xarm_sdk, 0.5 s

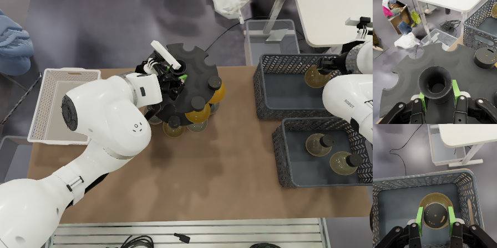R 720 -482 178, 47 -5 -88, -11 -99 0, 41. L 658 18 247, 58 -59 -57, -72 -70 -2, 38. Camera 292 -5 862, 32 0 -95, -1 -100 0
right.set_servo_cartesian([719.7, -481.6, 177.7, 179.8, -28.2, -6.2])
right.set_gripper_position(411)
left.set_servo_cartesian([658.1, 17.6, 247.3, -178.1, -55.6, -47.5])
left.set_gripper_position(378)

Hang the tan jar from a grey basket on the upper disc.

right.set_servo_cartesian([715.5, -461.1, 237.5, 180.3, -28.3, -3.2])
right.set_gripper_position(312)
left.set_servo_cartesian([659.0, 18.1, 247.4, -177.9, -55.3, -57.2])
left.set_gripper_position(218)
